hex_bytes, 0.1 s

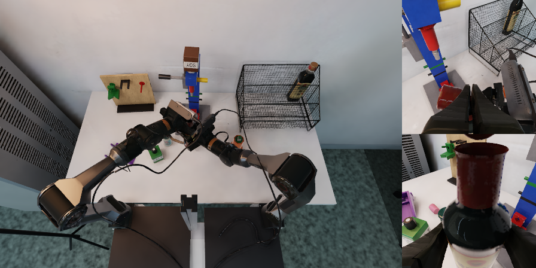R -33 792 424, -67 38 64, 69 -2 73, 62. L -31 671 421, 54 51 67, 77 1 -64, 0. Camera 965, 2 89 46, 100 -2 0

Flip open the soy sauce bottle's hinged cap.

8008008008008008008507F78027FF800800800FFF
